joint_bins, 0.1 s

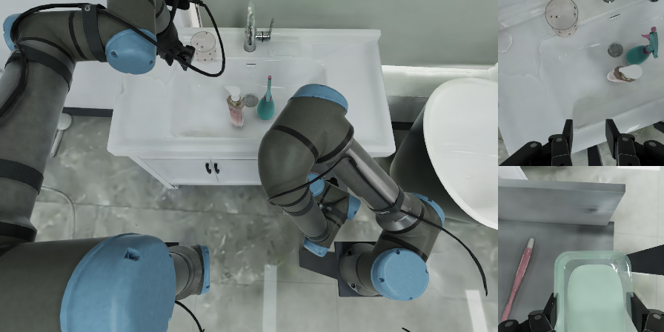R joints -34 -151 -151 20 80 143, 264 -260 -241, 2 -29 -96, -100 -7 0, 76. L joints -86 -91 -99 -72 87 24, 539 219 272, 16 -6 -99, -34 -94 0, 40. Camera 62 37 884, 29 -1 -96, 0 -100 1

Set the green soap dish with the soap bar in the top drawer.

117 113 139 134 126 118 105 128 128 128 128 128 128 117
